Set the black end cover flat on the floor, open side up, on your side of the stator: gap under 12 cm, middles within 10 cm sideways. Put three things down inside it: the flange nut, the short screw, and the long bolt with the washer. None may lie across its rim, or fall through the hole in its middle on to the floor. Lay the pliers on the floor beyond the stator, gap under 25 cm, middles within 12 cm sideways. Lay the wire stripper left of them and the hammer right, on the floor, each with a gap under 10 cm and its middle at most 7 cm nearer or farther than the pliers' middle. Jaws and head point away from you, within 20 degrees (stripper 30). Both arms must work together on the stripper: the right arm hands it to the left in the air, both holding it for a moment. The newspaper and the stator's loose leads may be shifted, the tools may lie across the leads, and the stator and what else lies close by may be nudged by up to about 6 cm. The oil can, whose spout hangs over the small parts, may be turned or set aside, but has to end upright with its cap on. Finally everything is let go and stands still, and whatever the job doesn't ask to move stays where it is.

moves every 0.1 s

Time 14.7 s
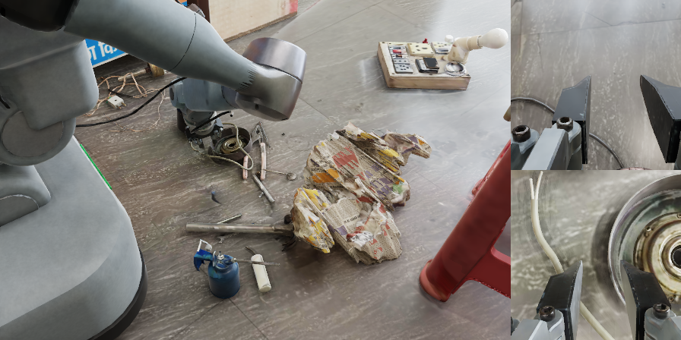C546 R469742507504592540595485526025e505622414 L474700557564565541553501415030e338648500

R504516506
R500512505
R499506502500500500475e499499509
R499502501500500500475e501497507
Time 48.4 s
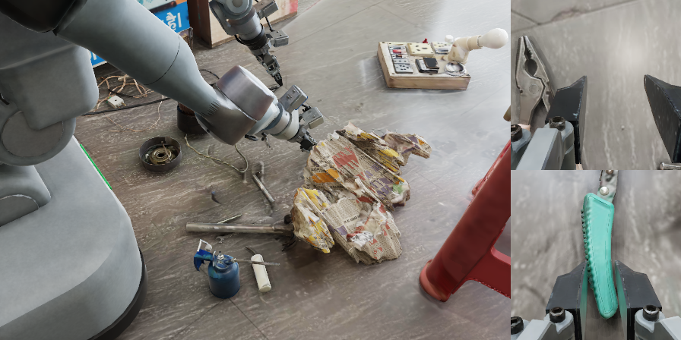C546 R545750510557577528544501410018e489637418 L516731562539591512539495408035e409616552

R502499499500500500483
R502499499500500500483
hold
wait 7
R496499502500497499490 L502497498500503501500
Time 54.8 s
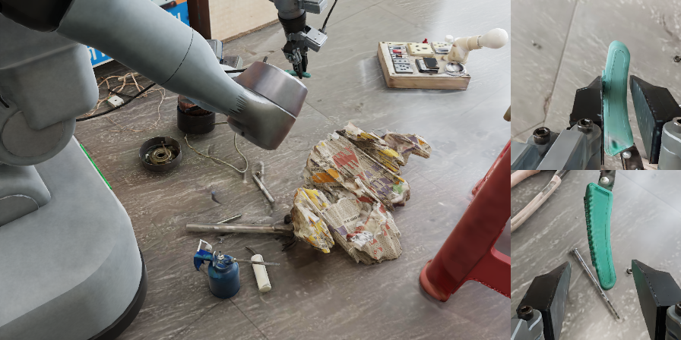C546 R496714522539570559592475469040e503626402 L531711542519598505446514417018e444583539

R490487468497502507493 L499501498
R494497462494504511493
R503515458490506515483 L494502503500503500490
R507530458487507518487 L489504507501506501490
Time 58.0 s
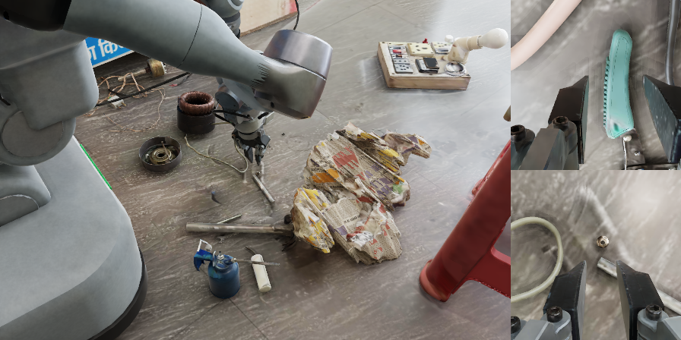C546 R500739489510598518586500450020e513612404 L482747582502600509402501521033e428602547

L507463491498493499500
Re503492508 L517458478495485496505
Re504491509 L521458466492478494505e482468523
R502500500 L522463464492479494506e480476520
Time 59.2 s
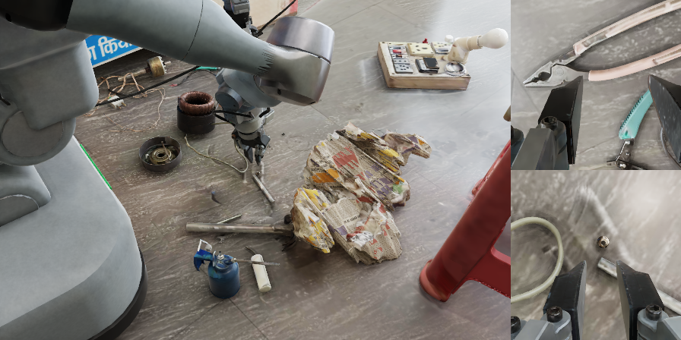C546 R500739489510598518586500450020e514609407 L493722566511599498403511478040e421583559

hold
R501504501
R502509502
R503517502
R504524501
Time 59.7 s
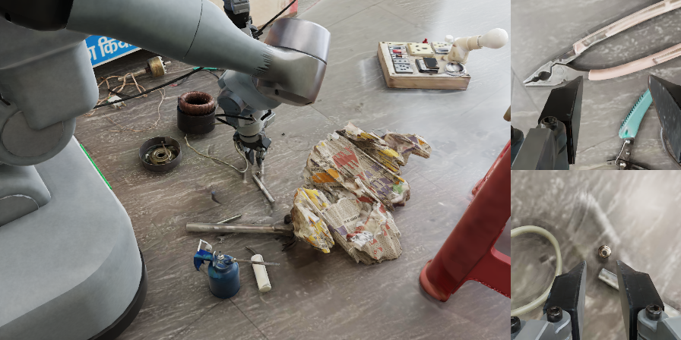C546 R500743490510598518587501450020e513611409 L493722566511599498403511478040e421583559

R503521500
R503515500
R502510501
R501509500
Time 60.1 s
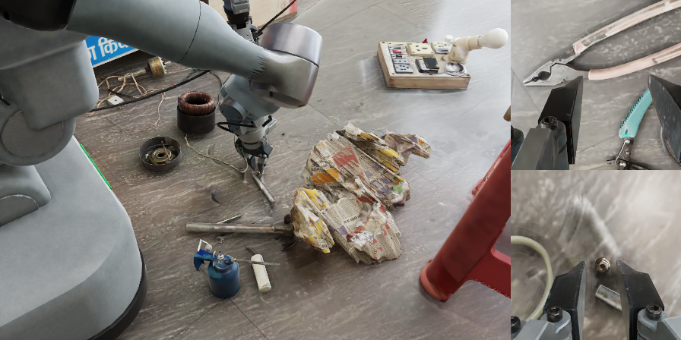C546 R501749491510598518586500450020e511614412 L493722566511599498403511478040e421583559

R500506499500500500480
R500503499500500500480
R500501499500499500490
R499501499499499500494
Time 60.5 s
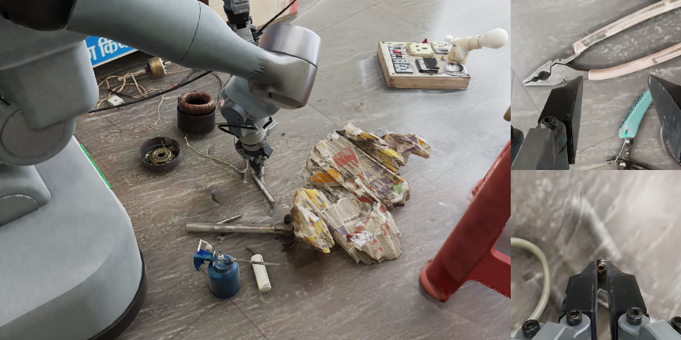C546 R501750491510598518587500450007e510615412 L493722566511599498403511478040e421583559

R499501498499500500494
R499500499500500500494
R500500498
R500501498
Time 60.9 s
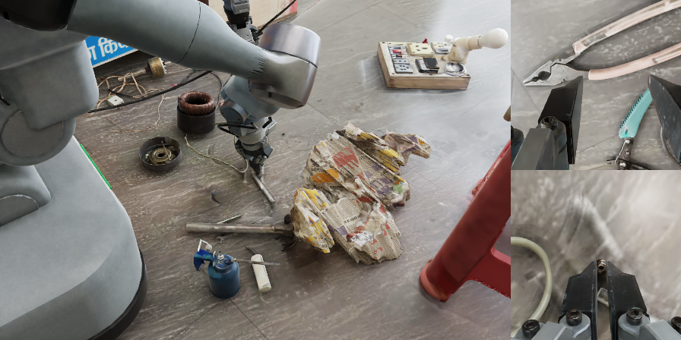C546 R501750491510598518587500450007e511614412 L493722566511599498403511478040e421583559

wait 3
R500494499
R500488499
R494474502501497500494
R487463504501494500494
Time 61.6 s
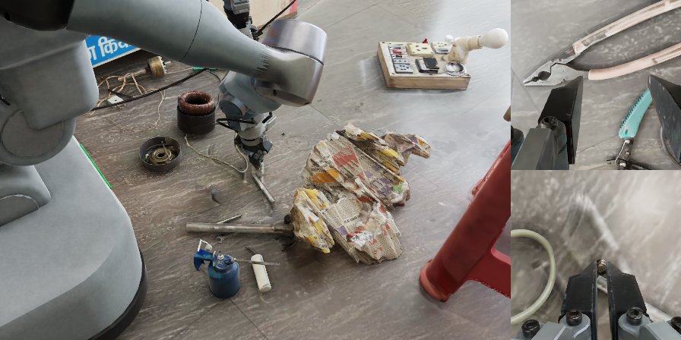C546 R500743490510598518588500452007e513611410 L493722566511599498403511478040e421583559

R468462508504486502494
R452465511506480503494
R443471508506477503494
R440473510506475503494
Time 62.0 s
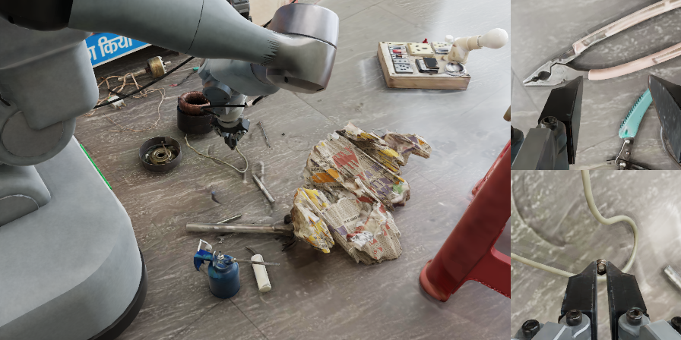C546 R482730495501596528598505479007e516605409 L493722566511599498403511478040e421583559

R441481509505478503494
R441487511504480502494
R440498510502483501494
R441504511501485501494
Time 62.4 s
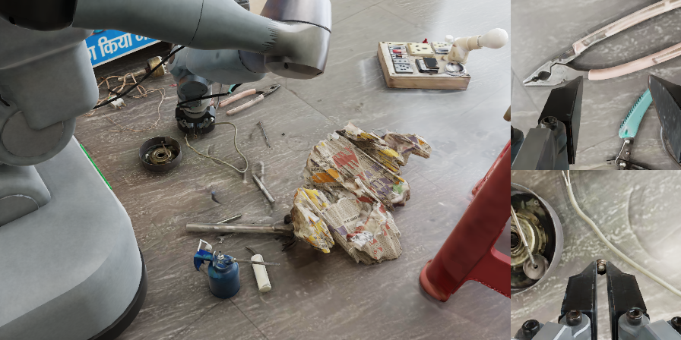C546 R458726500491594532599508507007e514605418 L493722566511599498403511478040e421583559

R441514510500488500494e480517538
R444520511499491499494e474523539
R450520510498493499494
R459518508498495499494
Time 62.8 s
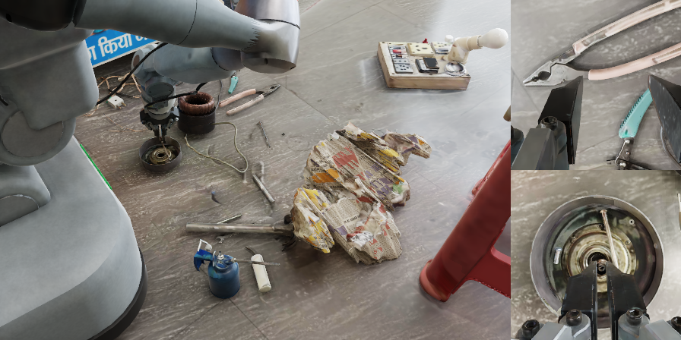C546 R436733506487595530598507520007e505613432 L493722566511599498403511478040e421583559

R474513506498497499494
R483509503499497500494
R494504501
R498502499
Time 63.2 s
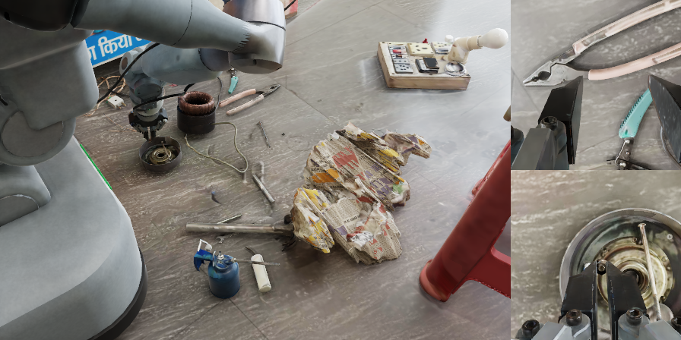C546 R430736507487595528597507523007e500616436 L493722566511599498403511478040e421583559

hold
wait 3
R499505502
R498510503
R498516505
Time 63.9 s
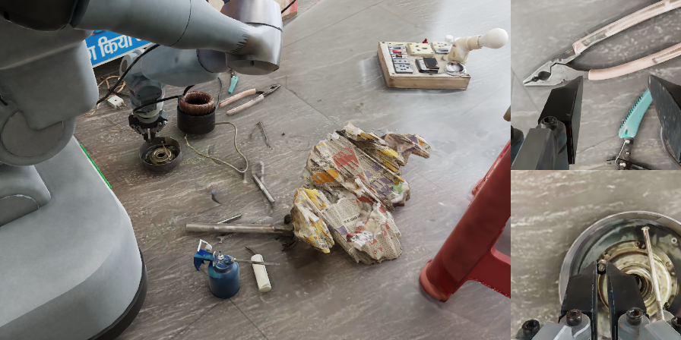C546 R429739508486595528597507523007e499618437 L493722566511599498403511478040e421583559

R498520506
R499518505e489515498
R500514504e491514495
R500510502
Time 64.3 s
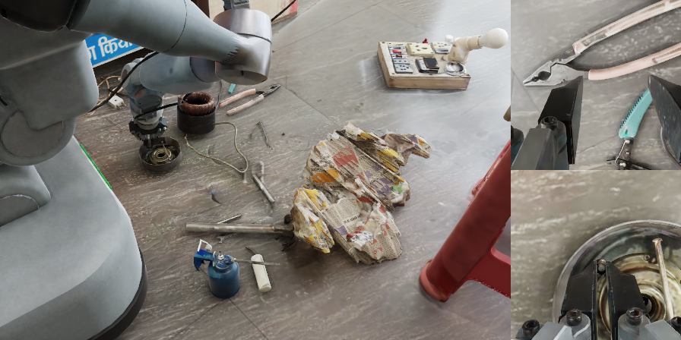C546 R428745510486595529597507523007e495622437 L493722566511599498403511478040e421583559

R501508503
R500504502500501500514
R500501501500501500509
R500500500500500500506
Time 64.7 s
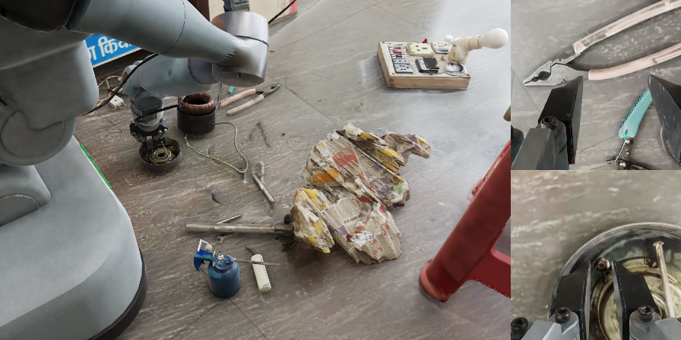C546 R429747510487595528597507523015e494624437 L493722566511599498403511478040e421583559

hold
hold
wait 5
R501493499
R501486499
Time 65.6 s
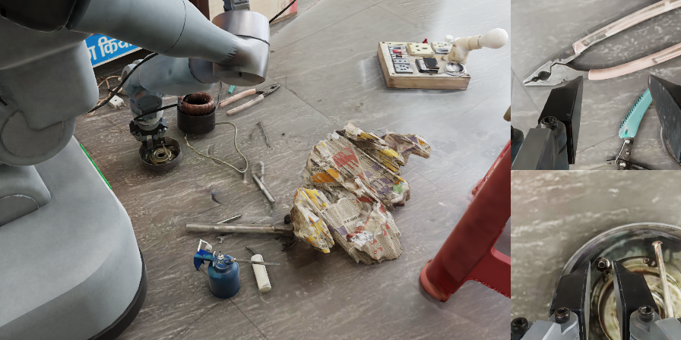C546 R429745510487595528597507523015e495622437 L493722566511599498403511478040e421583559

R506472495
R511460491500500501500
R525460485500500503500
R536465481500500505500
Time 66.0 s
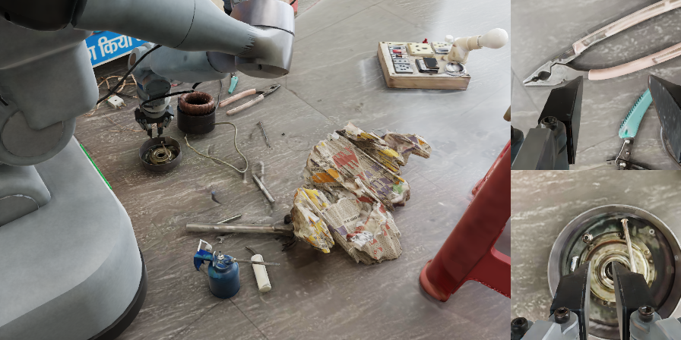C546 R436731505484595528597510522015e505613430 L493722566511599498403511478040e421583559

R550473476499500505500
R554477475500499506500
R557480472500500506500 L501499493499499500500
R558480472500501505500 L502497486
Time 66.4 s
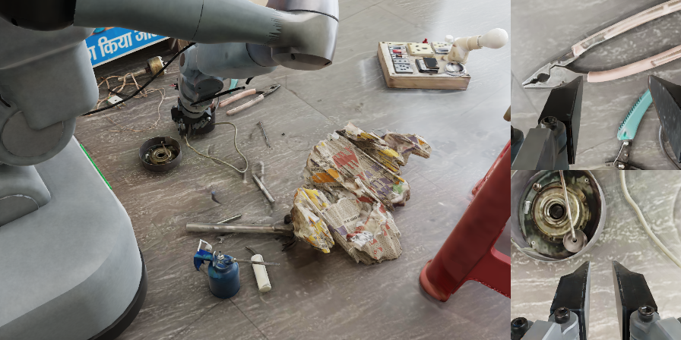C546 R458722494475593528595519523015e518597413 L493722564511599498403510477040e421582559

R558480474500500505500e518456468 L507493469498496500500
R558480475499500505500e513458472 L511490455497494501500
R563481475499501504500 L513488440496494500500
R563482476499502504500 L512488435495493500500
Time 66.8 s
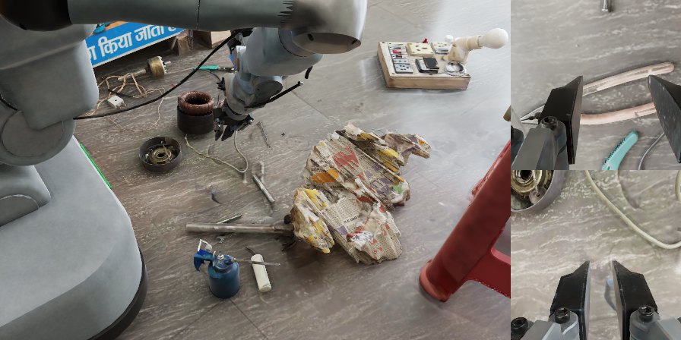C546 R481713482466590527593528523015e523582400 L496718546510599495406508467040e423581558

R564482477499501503500 L510490432494491500500e501509498
R564482478500501502500 L511492433495490499500e500514498
R565482478499502502508 L507496430494487497500
R565482477499502502508 L505499430494486497500
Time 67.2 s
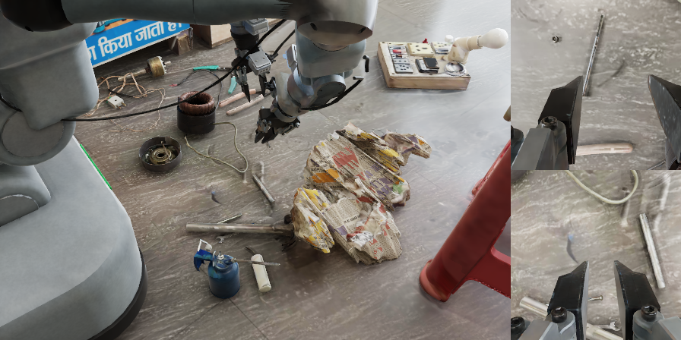C546 R504705472461588526591533523019e523574392 L500715519514599491414508450040e423587557

R566482479499501501509 L500502433493485497500
R566483478499502501505 L500504438494485495500
R560484481499502501506e499501494 L497506442494484495500e504515492
R554487482499502501500e500505497 L495508443494483495500e508515490
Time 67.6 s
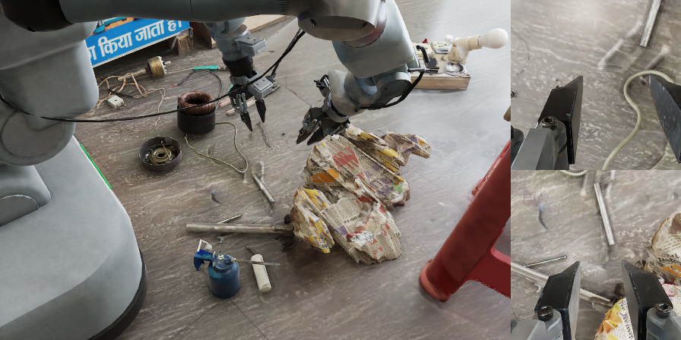C546 R528698463458587525590537522027e523571389 L500717495524596487430508429040e422597554

R536491490 L494510447496483495500
R524496493 L491513446495482495500
R509498497 L491513442493480494500
R503500499 L491514440493479493500e493546474
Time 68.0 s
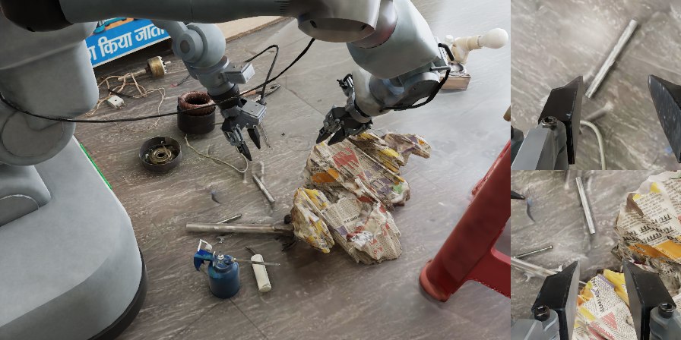C546 R536696461459587525591537521029e523572390 L498722474537592490455508411040e419615546

L490515439493478493500e497543467
L489516440494478493500
L487518444494479494500
L489517448494480495500
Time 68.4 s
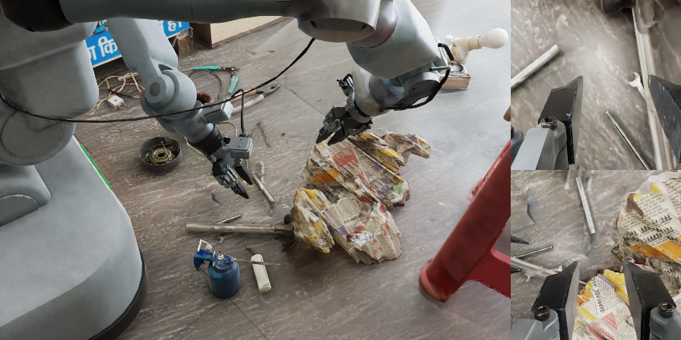C546 R536696461459587525591537521029e523572390 L495727450550587496486503401040e416633530

L493513467496486496500
L494509480497491498500e483524474
L498506496500495499500e487514486
L497504497
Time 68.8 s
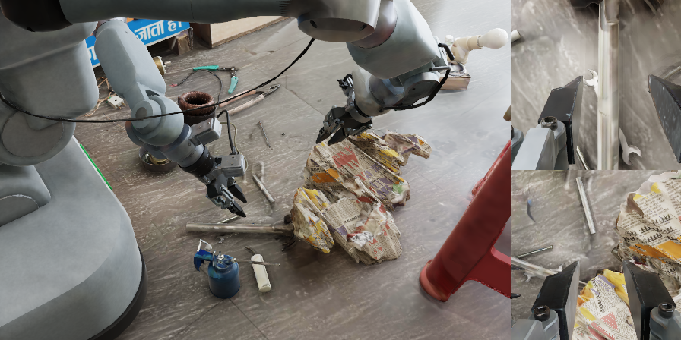C546 R536696461459587525591537521029e523572390 L493730442553585498496500400040e411642520

L501501503
L501501503
L501501502
L500501502
L500500502
L500500502
L500500502
L500500502
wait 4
L502506500
L503511500
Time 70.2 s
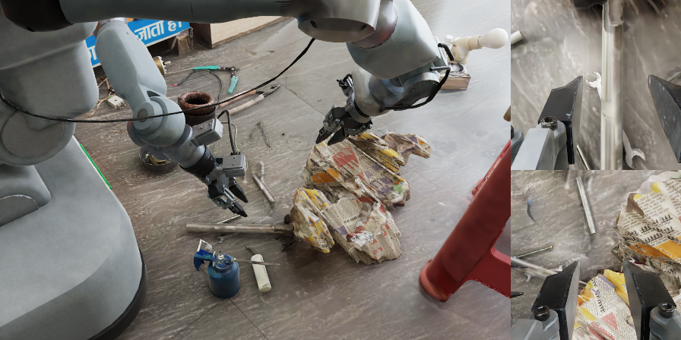C546 R536696461459587525591537521029e523572390 L494731443553585499497500400040e411642519

L507523499500501500500
L510533499
L511535502e496511480
L511533503501501501500e494511479
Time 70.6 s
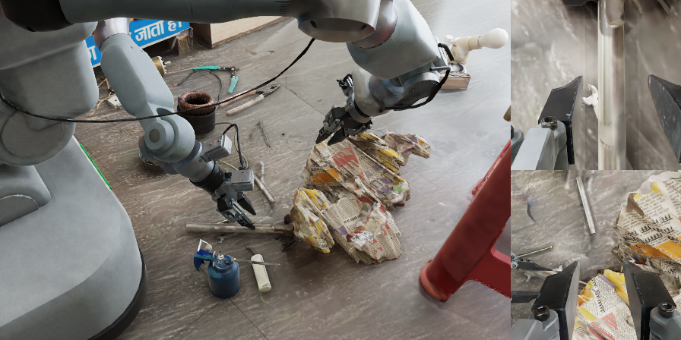C546 R536696461459587525591537521029e523572390 L498742442553584497495500400040e412644514

L507525501
L507517504
L506511502
L505508501
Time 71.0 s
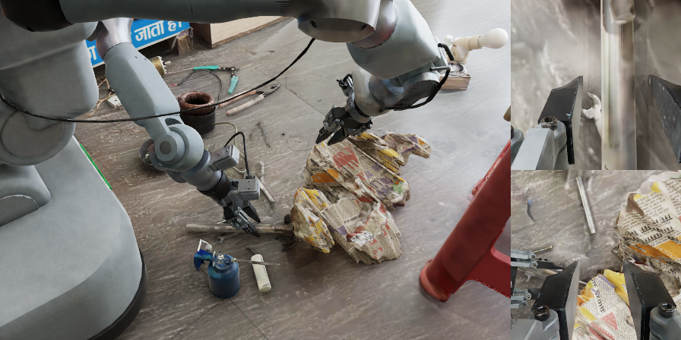C546 R536696461459587525591537521029e523572390 L501748442553585498495500400040e412645510

L503505500500500500460e496504493
L501502499500500500460e495504495
L498502499500499500472
L499502500500500500481
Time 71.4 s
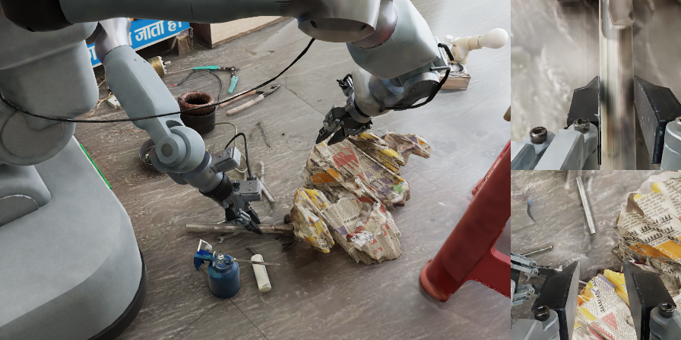C546 R536696461459587525591537521029e523572390 L502749442553585498495501400020e411647508

L499502500500500500481
L499502500500500501481
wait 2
L499502500
L499502500
L499502501
L499502501
L499502501
L499502501
L499502501
L496495502
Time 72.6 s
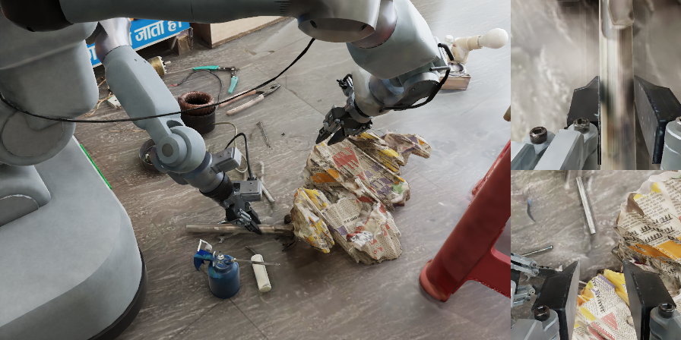C546 R536696461459587525591537521029e523572390 L501749442552585498495501400020e410647509

L493489503500499500490
L487480510500494499490
L483471512499490498490
L489468520498489498490e471506512
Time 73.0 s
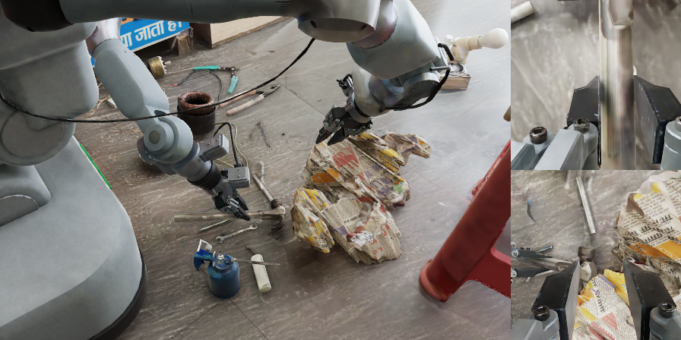C546 R536696461459587525591537521029e523572390 L494743450551586505505502400020e404647515

L496470529498489498490e473504512
L511473546500489498490
L519477554500491499490
L526476561501491498490
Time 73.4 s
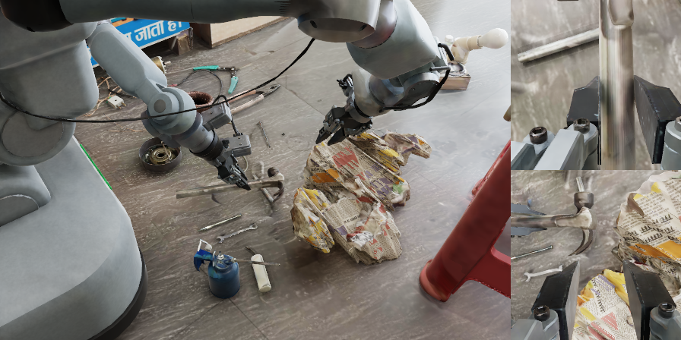C546 R536696461459587525591537521029e523572390 L496736470549586512519503402020e398646522

L527477564502491498490
L525478562502492499490e497491517
L525478562502492499490e498491516
L525478562501492498490
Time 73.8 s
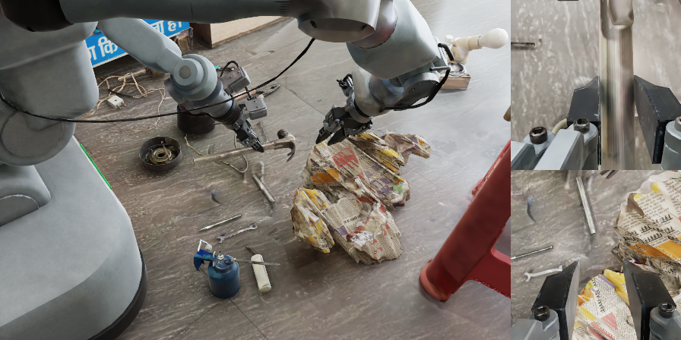C546 R536696461459587525591537521029e523572390 L504730495546586520530505405020e397642530

L525479564501492498490
L524481566502492499490
L524482566502492499490
L522488566501492498490
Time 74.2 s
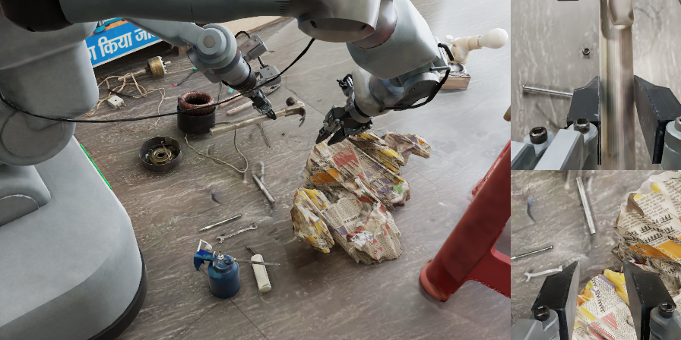C546 R536696461459587525591537521029e523572390 L512725520544586525540506409020e399636537

L520493568500492497490
L516501569500493497490
L514505570499493497490
L512510564499494497490
